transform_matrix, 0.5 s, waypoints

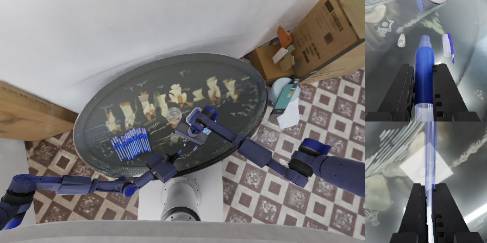R 332 -30 59, 0 9 -100, -40 -91 -9, 3. L 227 31 57, 56 -70 -44, -50 -71 49, 9. Base. Head 0 76. Camera 216 0 932, 22 0 -97, 2 -100 0
right matrix: 0.914 -0.405 0.003 0.332 -0.403 -0.910 0.094 -0.030 -0.036 -0.087 -0.996 0.059; gripper: 0.003
left matrix: 0.659 -0.505 0.557 0.227 0.051 -0.709 -0.703 0.031 0.750 0.492 -0.442 0.057; gripper: 0.009
base: 0.000 0.000 0.000
head: 0.000 1.324

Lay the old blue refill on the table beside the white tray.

right matrix: 0.991 -0.135 -0.003 0.352 -0.131 -0.966 0.221 -0.026 -0.033 -0.219 -0.975 0.055; gripper: 0.000
left gripper: 0.000
